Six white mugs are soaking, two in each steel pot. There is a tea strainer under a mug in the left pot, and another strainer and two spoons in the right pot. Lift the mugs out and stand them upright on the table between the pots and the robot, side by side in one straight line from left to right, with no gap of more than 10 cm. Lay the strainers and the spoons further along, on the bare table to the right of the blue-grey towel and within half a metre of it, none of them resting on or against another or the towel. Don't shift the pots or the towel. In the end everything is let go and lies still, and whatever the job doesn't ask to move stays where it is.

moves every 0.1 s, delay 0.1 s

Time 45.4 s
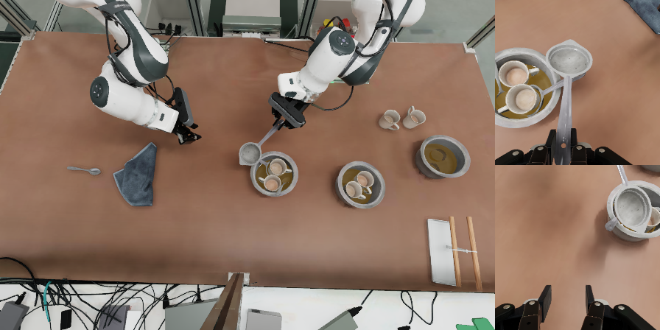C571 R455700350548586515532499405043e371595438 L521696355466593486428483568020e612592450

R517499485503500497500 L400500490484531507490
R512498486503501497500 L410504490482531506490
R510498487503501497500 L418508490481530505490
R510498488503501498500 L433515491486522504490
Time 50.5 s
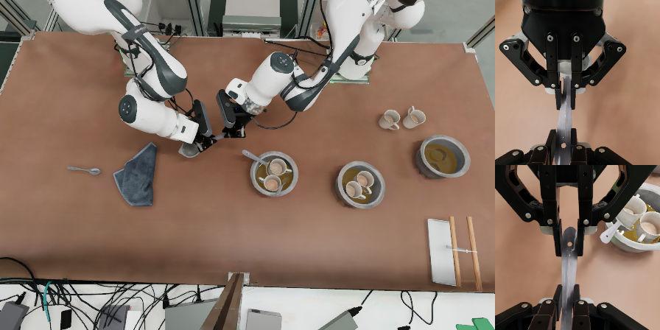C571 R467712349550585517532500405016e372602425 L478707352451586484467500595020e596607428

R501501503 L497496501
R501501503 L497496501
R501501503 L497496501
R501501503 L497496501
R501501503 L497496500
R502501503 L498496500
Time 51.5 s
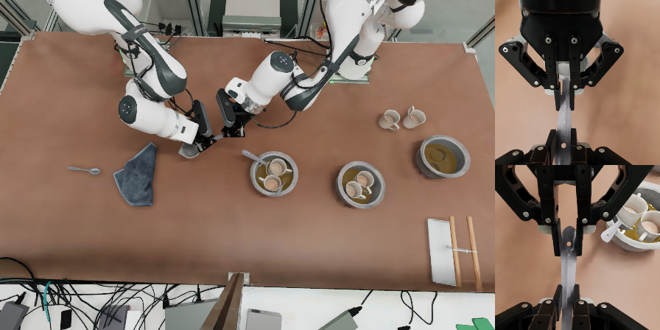C571 R467712349550585517532500405016e372602425 L478706352450585483468500595020e596607428

R503501503
R503501503
R503501503
R503501503 L500499500500501500528
R503501503 L500499500500501500528
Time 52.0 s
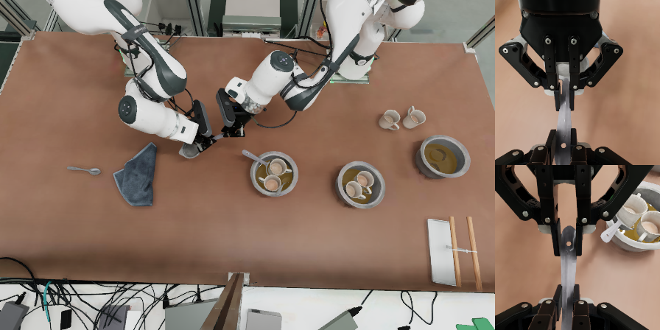C571 R467712349550585517532500405016e372602425 L477706352450585483468500595020e596607428

R503501503 L500498500500501500528
L505505501501501498517
R497497497 L515509501503500497500
R494495494 L521509501503500496500
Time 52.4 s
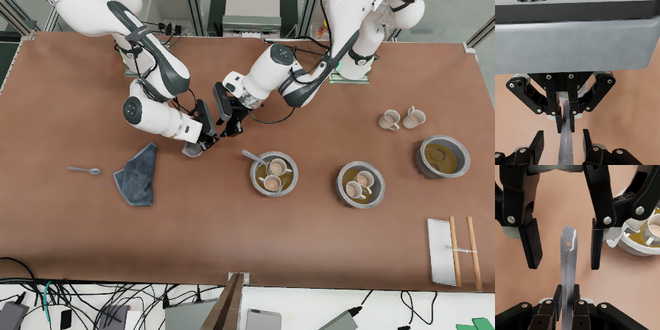C571 R469713351550585519533502406016e373603424 L474700352447582481468502595048e596606429

R487496492498502500490 L529500503504500496500
R481497492499502501490 L536490507504500495500
R466500490500503502490 L546486509505500495500
R455503489500503504490 L553484511505500495500
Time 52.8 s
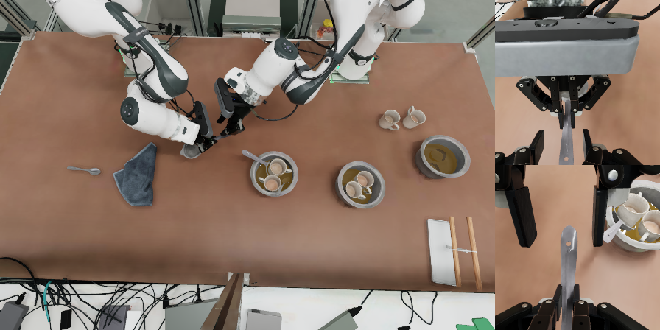C571 R467713349550585517531501405016e372603424 L476694351446581479468503595048e599604431

R438506488500503506490 L555494507506499494500
R425508488500503507490 L554506504507497494500
R413509488500504508490 L546518501512492493500
R405509487500504509490 L538525500516487493500
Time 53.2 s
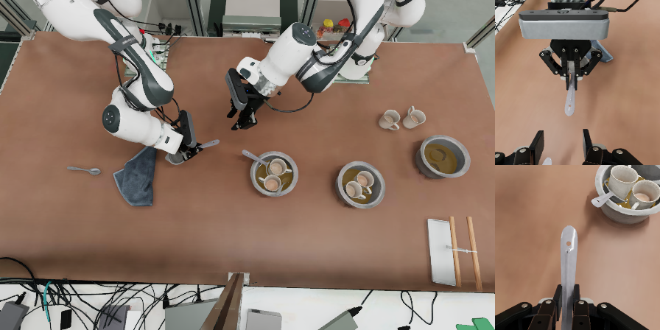C571 R451717341547587515525503403016e369603424 L486685351448582479467503594048e605598438

R402509488500504509490 L535529497521478492500
R403508488500504509490 L535530493525471490500
R405508488500504509490 L538532486526465488495
R407508488500503508490 L539534480526462486495
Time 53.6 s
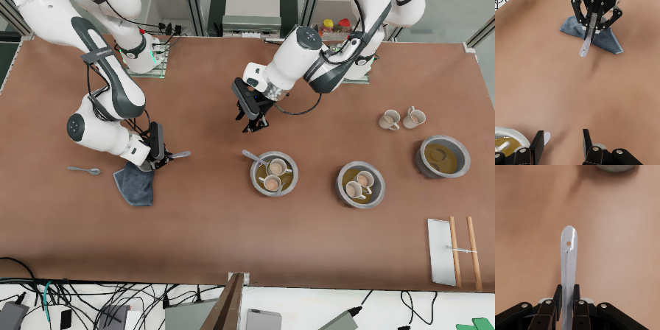C571 R422722333540591512517505402016e363602424 L494688350456588483448490585048e606597438

R408508488500503508490 L539541474525460485493
R410508486500503507490 L538549470525458485500
R411508483500504507490 L536555467523457484500
R412509480500504506490 L535558467522457483500
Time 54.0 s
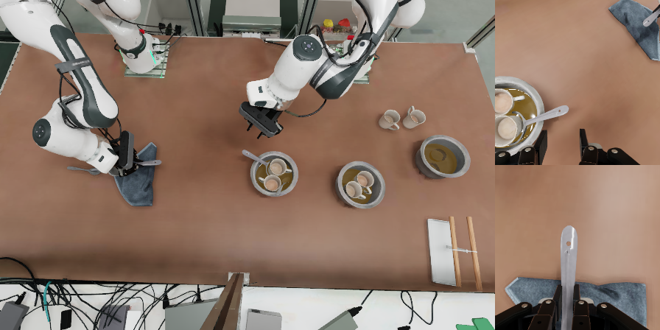C571 R393726327532594509509506401016e357603424 L506692344471595488418482554040e605600435

R413512478500504506490 L532557470519457482500
R414515476500504505490 L529555473517458481500
R414517475500504505490 L525549478514462482495
R414518474500504505490 L522545481512466483495
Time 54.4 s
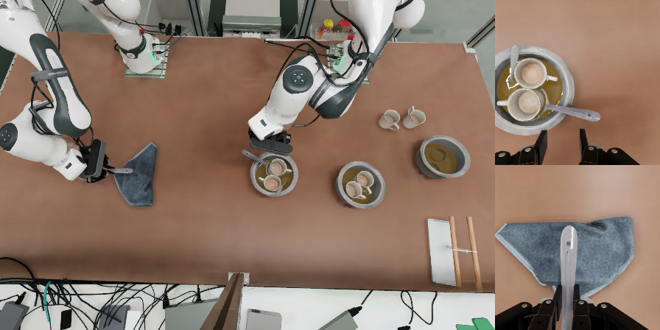C571 R365729321524597505500505400016e352605422 L514702337487599496401487511040e600606427

R414518473500504505490 L521542484509475486494
R414518472500504505490 L521541486507482487500
R418523473500504505490 L523548486505489490500
R422529474500504505490 L525555487505493491500
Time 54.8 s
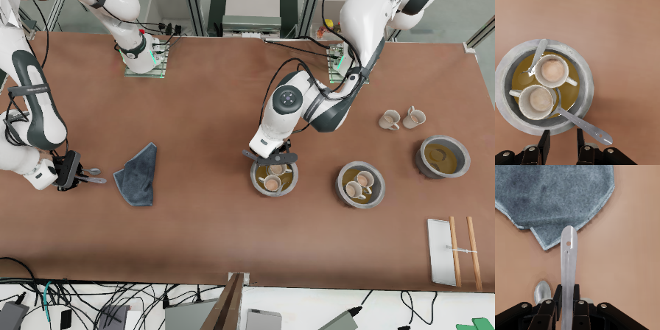C571 R338734313516599502491504400016e345612416 L517709332495600500401495487034e595613421

R440537479500502503490 L523555490504496493500
R456542483 L518552492503497494500
R476540487 L515541495503498494500
R488535490500497499490 L514531498503498494500
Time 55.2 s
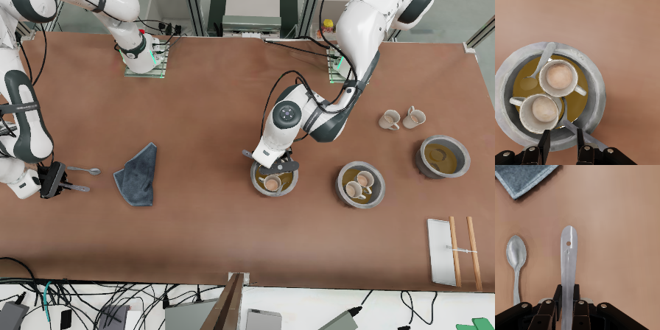C571 R319745309512599502485504401016e339622410 L519718330497600502401497483034e594616418

R495527492499497499490 L514524499503498494500
R497520494499497499490 L514521499502498495500
R497511495499496499490 L514521499502498495500
R498504496499496500490 L514522499503498494500
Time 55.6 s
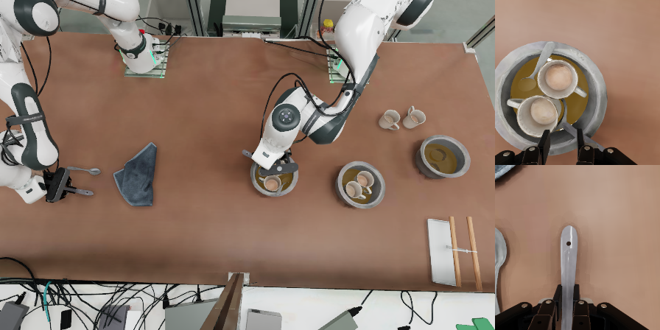C571 R317754308513599502485504401016e337628407 L520720329497600502401498483034e593617417

R498500496499496500490 L513521500503499495500
R498498497499497500490 L509516501502499496500
R499499497499497499490 L503508501
R499499498499497499490
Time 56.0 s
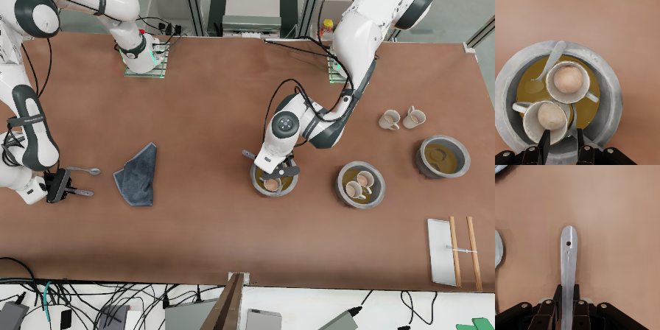C571 R317755307512599502486504401016e337629406 L523726329501600504402502482034e593619416

R499500498 L499495500
L500495500
L501497500
L502499501
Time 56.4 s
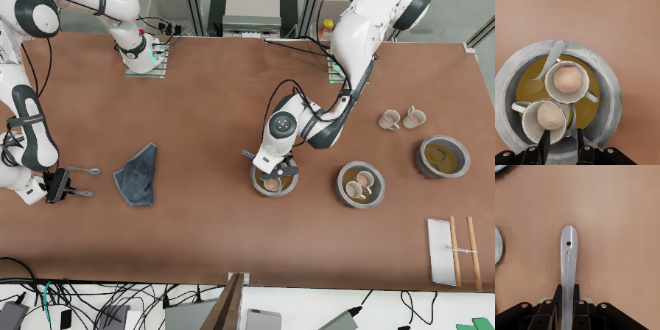C571 R317755306512599502488503401016e337629406 L523725329502600504402503482034e592620416

L502500501
L501500502
L501500502
R502499500 L501500502
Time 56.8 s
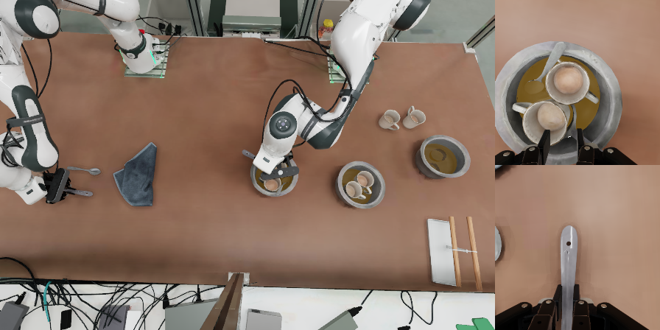C571 R316755306512599502488503401016e337630406 L523725329502600504402503482034e592620416

R503499500 L501500502
R503499500 L501500502
R503499500 L501500502
R502499500 L501500502
R502499501 L501500502
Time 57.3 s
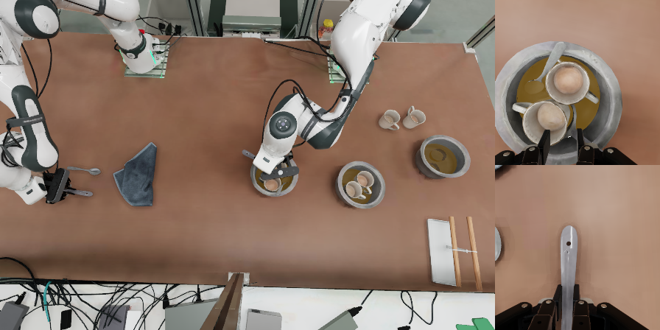C571 R316755306513599502488503401016e336630406 L523725329502600504402503482034e592620416

L501500502
hold
hold
hold
hold
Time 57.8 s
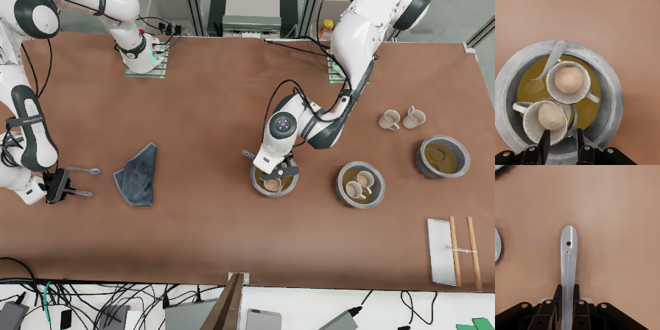C571 R317755306513599502488503401016e336630406 L523726329502600504402503482034e592620416

hold
hold
hold
hold
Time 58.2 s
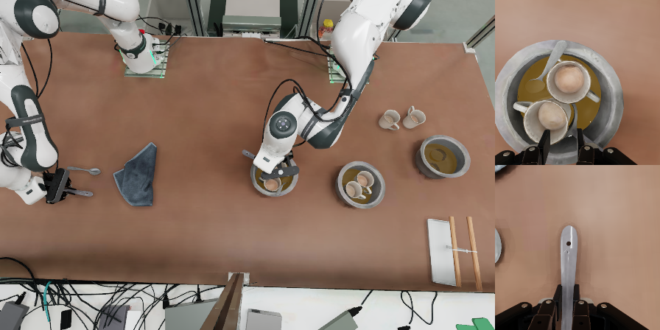C571 R317755306513599502488503401016e336630406 L523725330502600504402503482034e592620416

hold
hold
hold
R500500501500500501526 L499508498501497500500
R500500501500500501526 L499515497502495500500
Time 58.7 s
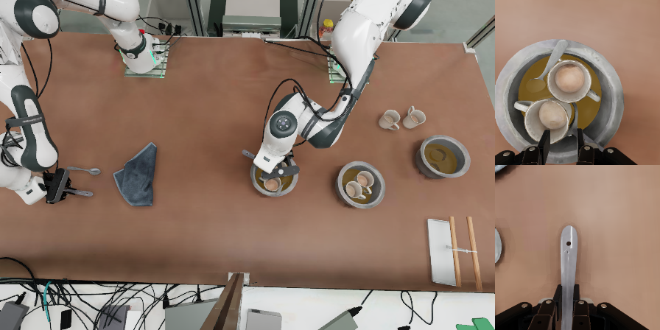C571 R317755306513599502488503401016e336630406 L523725330502600504402503482034e592620416

R500500501500500501526 L499524496502494500500
R500500501500500501517 L497532495502494500500
R500494501500500501505 L496538495501495501500
R500487501 L495539496501496501500
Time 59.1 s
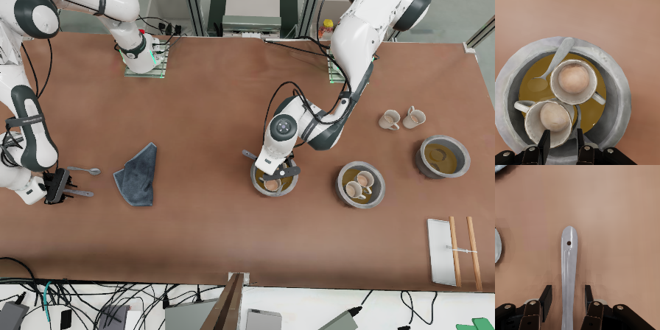C571 R317755306513599502488503401042e336630406 L524729330503600505403504478034e592621415

R500473501 L495537496
R500461501 L496532497
R500444502 L496523496501498501466
R501432503 L496515495500499501466
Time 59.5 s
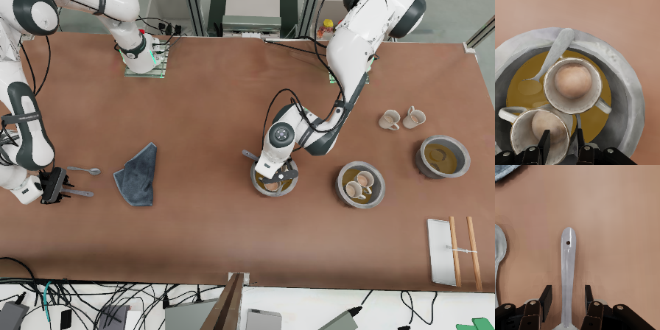C571 R317749306513599501488503401042e337627408 L524739330503600506403504476033e591624413

R501426504 L496509495500499501468
R501424504 L496506495500499501486
R500433504 L498506497501499500493
R499443503 L497505496501499500493
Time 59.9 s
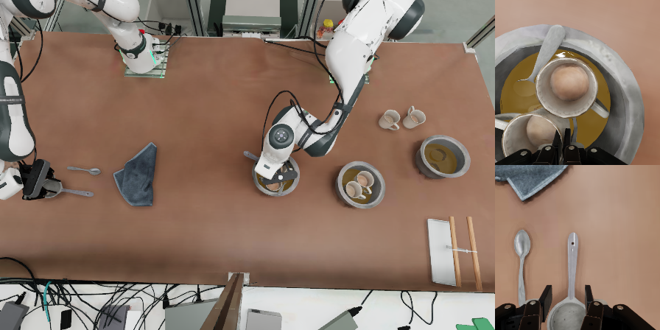C571 R317728306512599502489503401042e340618413 L524740330502600505403503476007e590625413

R499459501 L497499496501499500493
R498471500 L497494496
R498484499 L497485497
R498493498 L497477498
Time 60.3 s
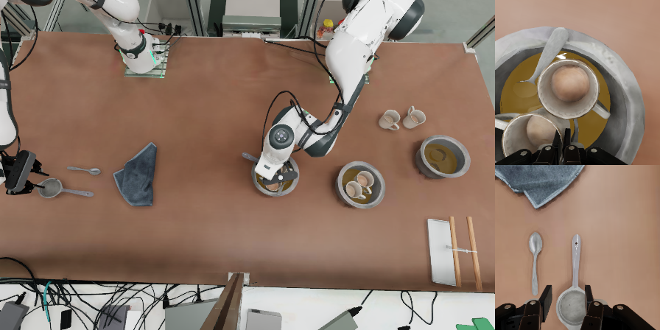C571 R317714307512599502490503401042e341613417 L524740330502600505403503476007e590625413

R498497498 L498464499
R498498498 L498453500
R498498498 L499446502
R498498498 L499444504
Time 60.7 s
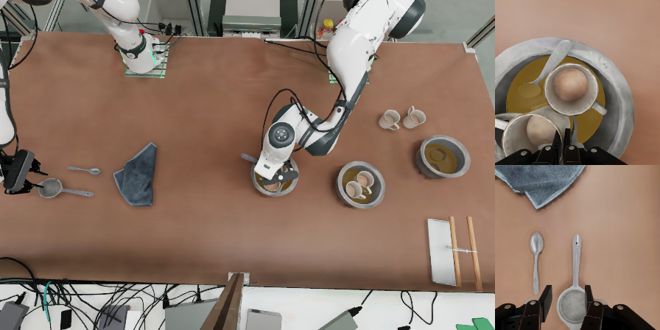C571 R317714307512599502490503401042e342613417 L523733328503600505403504476007e591624413

R498498497 L499453505
R499498497 L498463505
R500499497 L498476506
R500501498 L497486506
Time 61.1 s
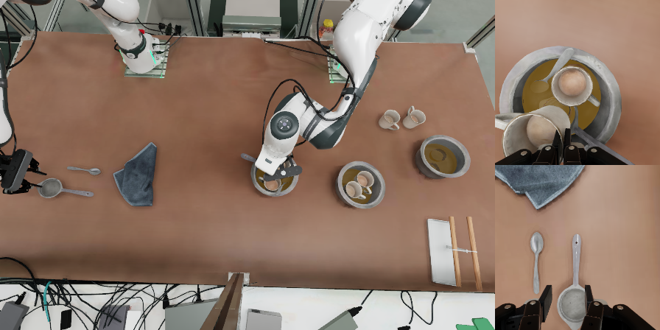C571 R317713307512599502489503401042e341613417 L524721328503600504403504476007e592620416

R500502498 L497491505
R500503499 L497492505
R500503499 L497492505
R500503498 L497492504
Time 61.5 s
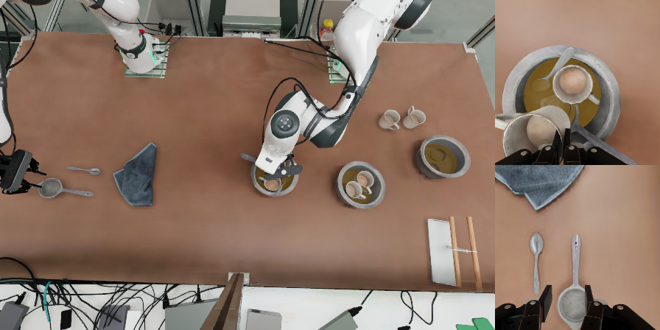C571 R317712307512599502488503401042e341613417 L524720328503600505403504476007e592619416

R500502498 L498493503
R499501498 L498495502
L499498501
hold
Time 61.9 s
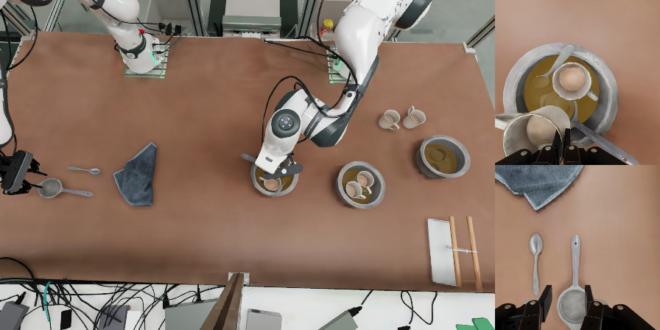C571 R317713306513599502488503401042e341613417 L523718329502600506403504475007e592619416

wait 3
L502498505
L503495511
L506493523499505500493
L510493535498511500493
L516493555496522501493
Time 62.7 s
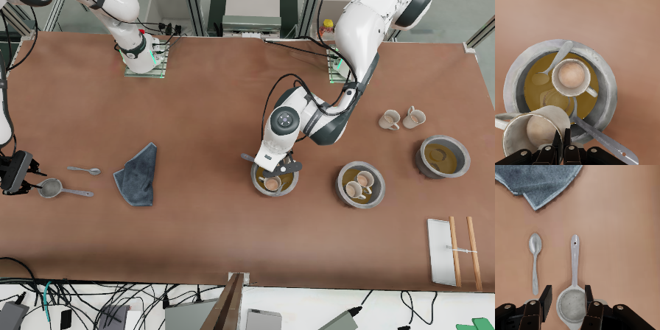C571 R317713306513599502488503401042e341613416 L523717331502600506403504477007e593617418

L522495569494531501493
L530496584492537500493
L536497594491539498493
L541497599490541497493
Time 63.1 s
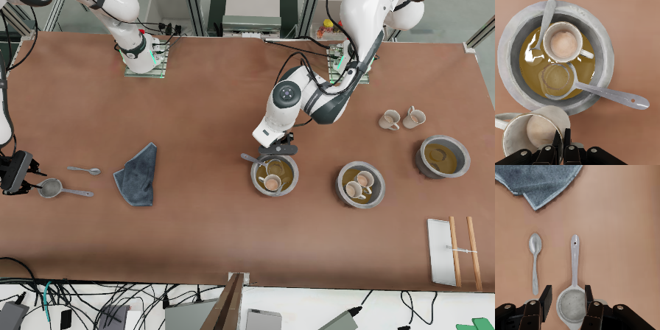C571 R317713306513599502488503401042e341613416 L524716349501600504400501504007e598606430

L542498600489542496493
L542501596488543496493
L540505591488543496493
L536517576488539496493
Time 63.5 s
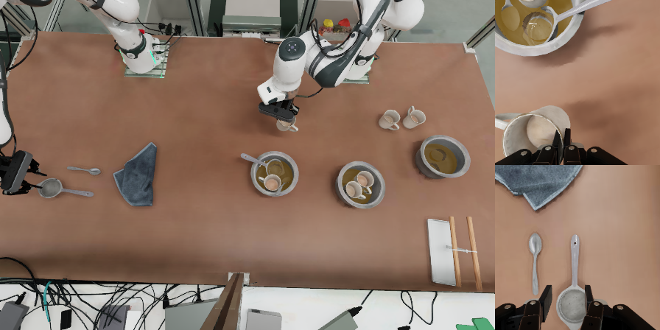C571 R317713306513599502488503401042e341613416 L531717379503600498409503542007e608594449

L532528563489535496493
L524543543491525497493
L517554528494516499493
L509554513496510500493
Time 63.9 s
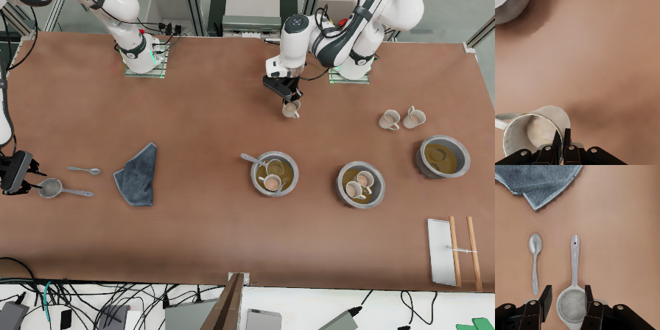C571 R317713306513599502488503401042e341613416 L539725399505599490425510566007e613590461

L503551505497506500493
L498542500498504500493
L495535496498503501493
L495528495498502501493
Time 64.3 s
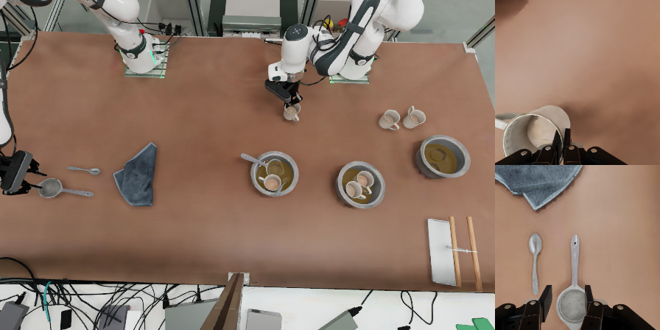C571 R317713306513599502488503401042e341613416 L542739403505599488428512569007e609591456

L495524494498502501493
L494516494498503501523
L492510494498503502523
L492506494498503502523
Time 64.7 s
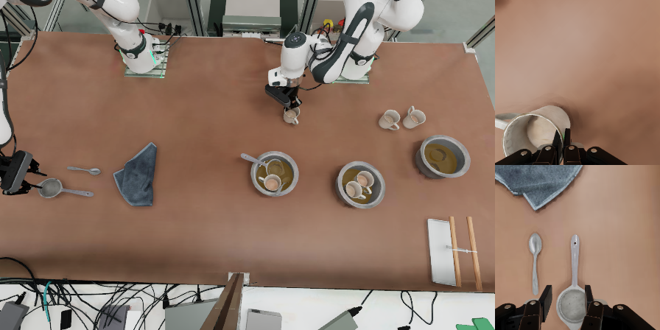C571 R317713306513599502488503401042e341613416 L542745403506599488428512569014e606593451

L492504495498503502510
L495497497498503501500
L496489498498503501500
L497474498
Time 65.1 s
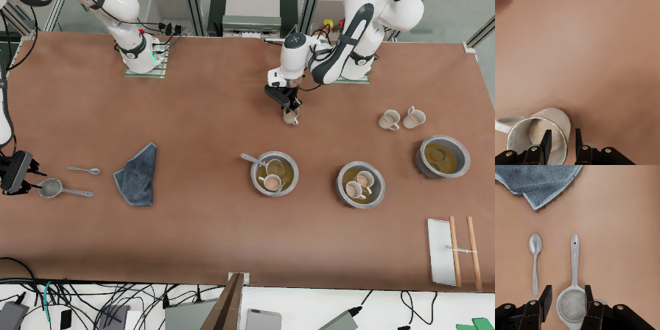C571 R317713306513599502488503401042e341613416 L542745402505599488428512569030e606593451

L498460499
L499451490
L500448481499503500500
L500456470499493501500
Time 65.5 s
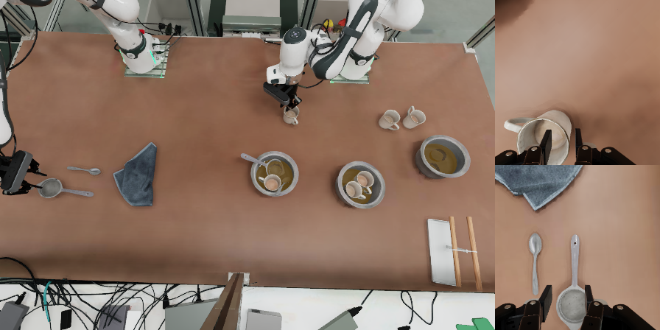C571 R317713306513599502488503401042e341613416 L540737400504599487428512568030e608592454

L499466463499482503500
L496477446500470505500
L493484431501461507500
L488490417501456507500
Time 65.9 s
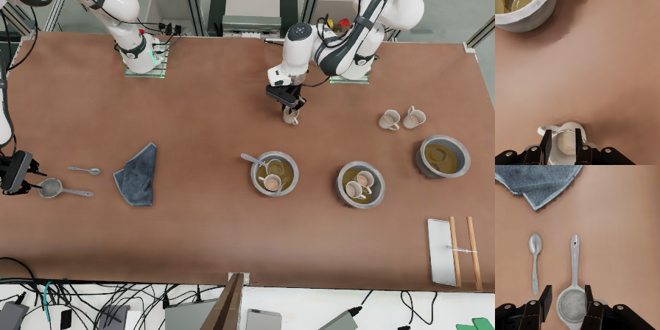C571 R317713306513599502488503401042e341613416 L540725387503599485415511552030e612591456

L484496409502454508500
L479501405503454508500
L477503404504454508500
L476505406504454508500
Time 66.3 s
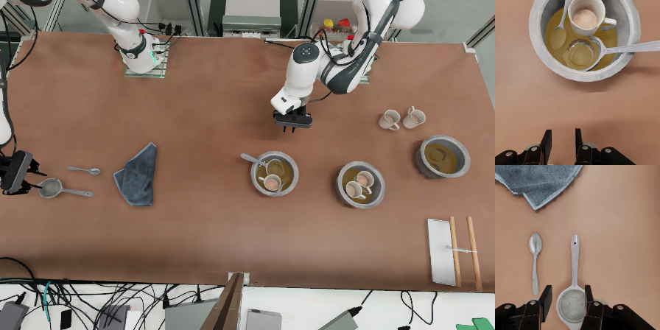C571 R317713306513599502488503401042e341613416 L539720360502599485400503506030e608595445

L475505408504454508500
L477508423504457507500
L479512437504461507500
L481521451503474505500
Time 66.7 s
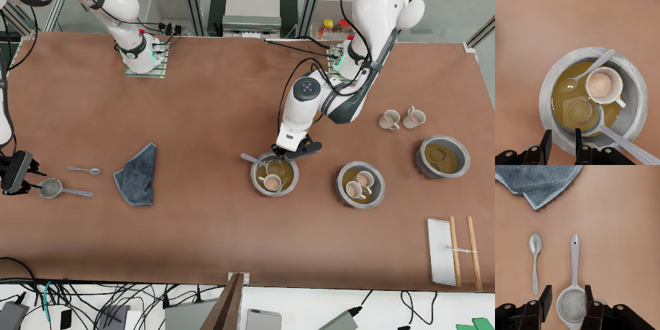C571 R317713306513599502488503401042e341613416 L536720334501599487409495459030e602604429

L483528460502486503500
L485530474502494501500
L487530485502498501500
L489522493
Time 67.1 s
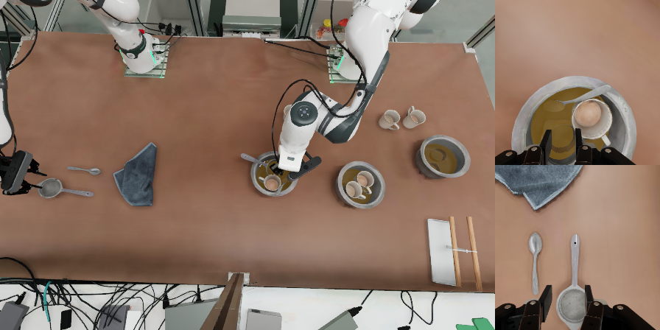C571 R317713306512599502488503401042e341613416 L534726323501599488417494445030e598612420

L491512497
L492505498
L492501498
L492501499
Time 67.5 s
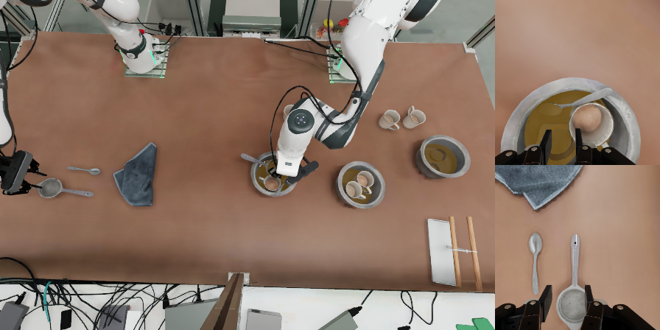C571 R317713306512599502488503401042e341613416 L533730321501599489417494444030e597615418

L493502500
L494503500
L496504499
L498503499
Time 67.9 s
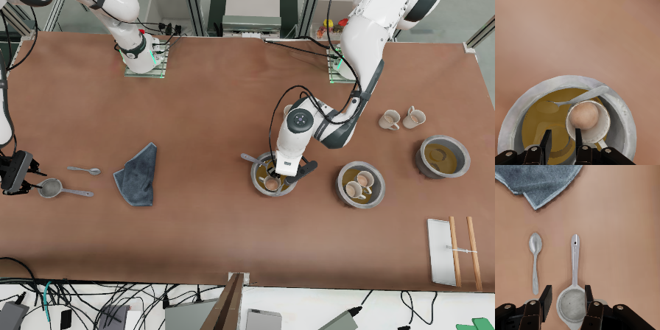C571 R317713306512599502488503401042e341613416 L532730322500599489417494444030e596615418

L499502498
hold
hold
hold
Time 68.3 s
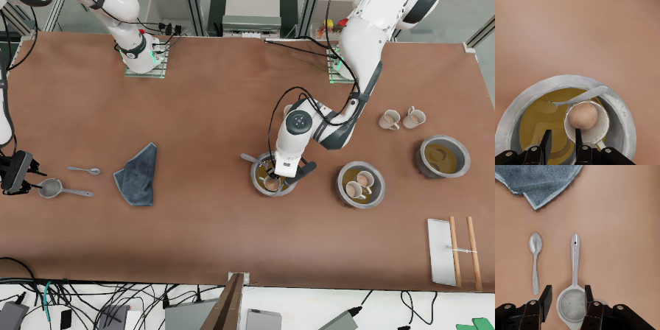C571 R317713306512599502488503401042e341613416 L531731321500599489417494444030e596616417

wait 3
L500507501500498500500
L500514500500495500500
L500523499500494500500
L499530498499493500500
L499532498499494500500
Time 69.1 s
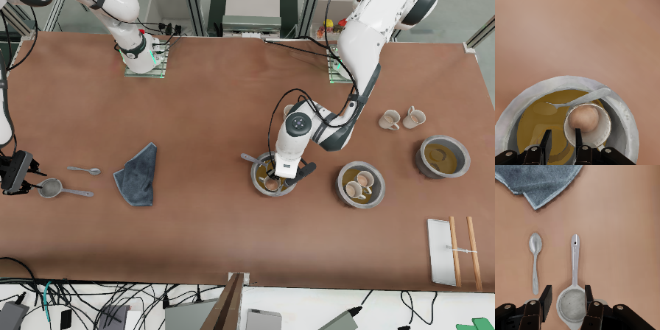C571 R317713306512599502488503401042e341613416 L532734321500599489419494442030e595618416

L499532497500496500500
L499528497
L499524496
L498515496499498500470
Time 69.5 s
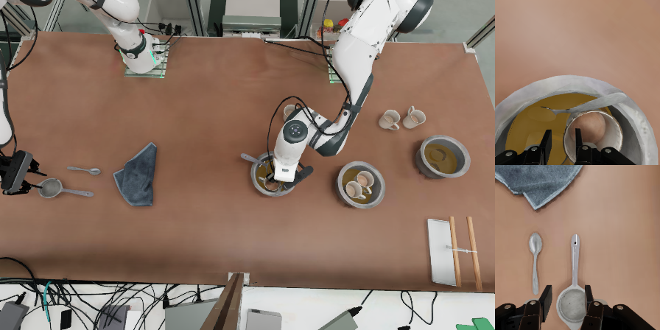C571 R317713306512599502488503401042e341613416 L532743321500599489420494440030e593622414

L498508497499498500470
L499502497499498500472
L499500498499498500489
L500500499500498500493
